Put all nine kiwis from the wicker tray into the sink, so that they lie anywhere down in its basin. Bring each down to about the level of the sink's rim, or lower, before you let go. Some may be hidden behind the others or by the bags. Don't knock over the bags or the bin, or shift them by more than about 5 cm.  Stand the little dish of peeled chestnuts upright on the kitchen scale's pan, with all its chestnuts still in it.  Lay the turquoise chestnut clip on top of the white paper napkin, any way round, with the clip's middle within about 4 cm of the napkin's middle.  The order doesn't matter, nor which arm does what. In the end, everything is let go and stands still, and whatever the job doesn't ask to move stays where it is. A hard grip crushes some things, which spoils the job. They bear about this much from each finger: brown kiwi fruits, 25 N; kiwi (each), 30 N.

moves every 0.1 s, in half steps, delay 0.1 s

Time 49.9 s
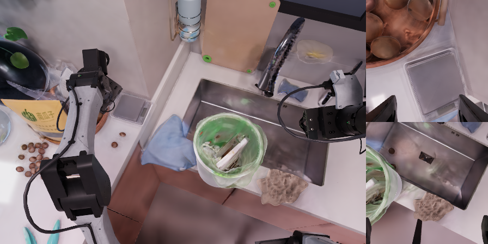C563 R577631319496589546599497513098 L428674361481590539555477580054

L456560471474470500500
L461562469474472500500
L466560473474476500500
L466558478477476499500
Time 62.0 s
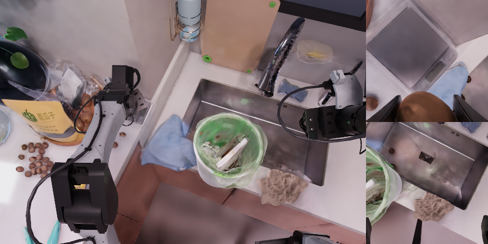C563 R577631319496589546599497513098 L450682358494588547590484541045

L547522521523550513500
L549522522523552513500
L552522527523552512500
L552526527523552512500
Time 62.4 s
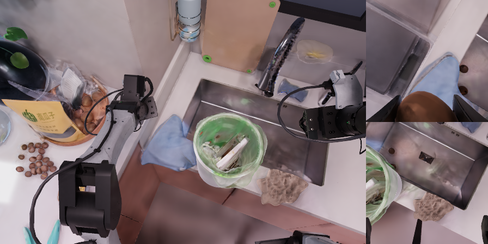C563 R577631319496589546599497513098 L461687359504585552598487515045

L554532526523552512500
L555542524521552513500
L559554526519552512500
L558570528517552511500
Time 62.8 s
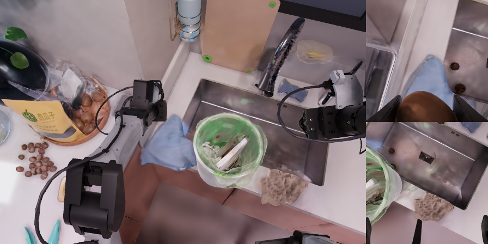C563 R577631319496589546599497513098 L472689361516580558599490487045

L559588526513550512500
L557596523512548513500
L537576519509536510500
L538570524511534509500
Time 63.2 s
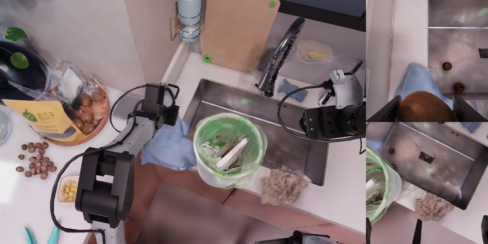C563 R577631319496589546599497513098 L484698363527578556592496461045

L539566531514536508500
L535562536515532506500
L541570536513532505500
L543574537513532505500
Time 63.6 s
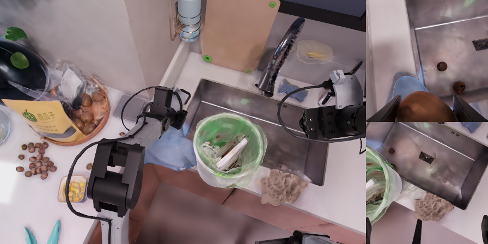C563 R577631319496589546599497513098 L492705365534577554584501446045

L546576540513534505500
L547584538513534505500
L546588536513532505500
L546590536513532505500
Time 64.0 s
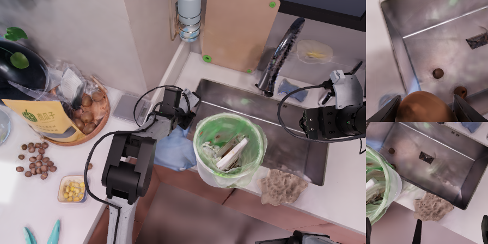C563 R577631319496589546599497513098 L501714370541576551574505432045

L528574526509524504500
L528574526509524504500
L529578529509526504500
L539590533509528506500
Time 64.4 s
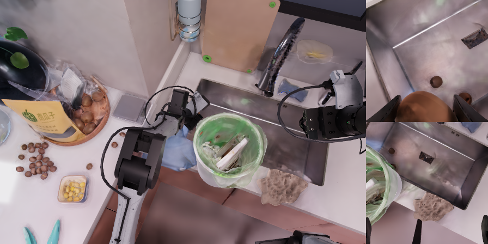C563 R577631319496589546599497513098 L509722374547574548563510423045

L524588516502522505500
L519598501498520506500
L513598499497518503500
L510596506499514502500
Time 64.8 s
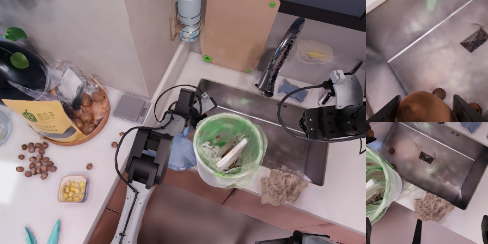C563 R577631319496589546599497513098 L517730378551573545553515417045

L507594503499512502500
L501584496497510503500
L498574495497508501500
L495566496497506501500
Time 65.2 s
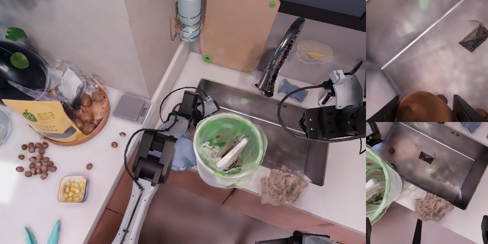C563 R577631319496589546599497513098 L521738380553573543548516414045

L491564496
L489566496
L488568493494502500500
L489568491494502500500
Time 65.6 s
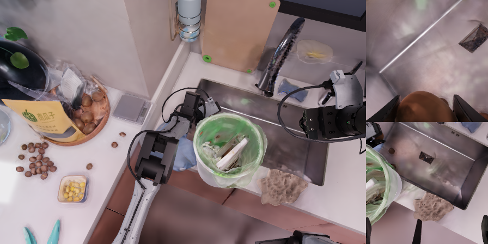C563 R577631319496589546599497513098 L522740380554572543546517413045

L489568491494504500500
L487562490
L485556490
L483552489
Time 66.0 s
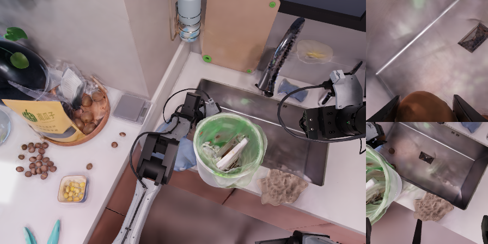C563 R577631319496589546599497513098 L523743381555572542545517412045

L483550489
L482548491
L482548491
L482544491
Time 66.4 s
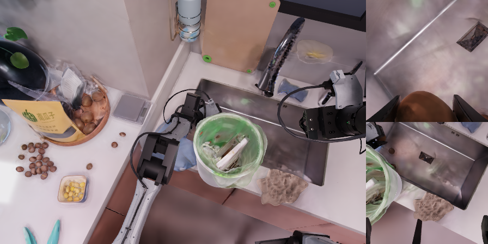C563 R577631319496589546599497513098 L523745380555573541544516412045

L487528495
L492506503
L494492510
L494492510
